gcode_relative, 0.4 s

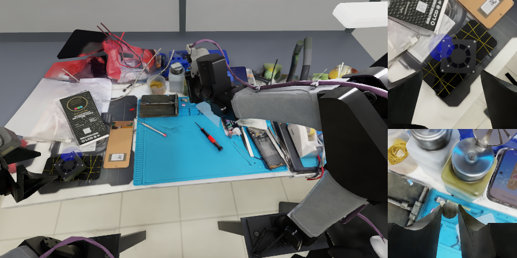R 459 -62 70, 81 28 -52, 32 -95 -2, 22. L 221 350 88, 53 -59 -61, -76 -65 -2, 84. Camera 56 4 543, 46 -11 -88, -11 -99 6

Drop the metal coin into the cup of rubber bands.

T1 G91 G1 X0.1 Y3.8 Z2.7 A0.9 B0.4 C-0.8 S12.5
T2 G91 G1 X0.0 Y0.0 Z0.0 A0.0 B0.0 C0.0 S84.2
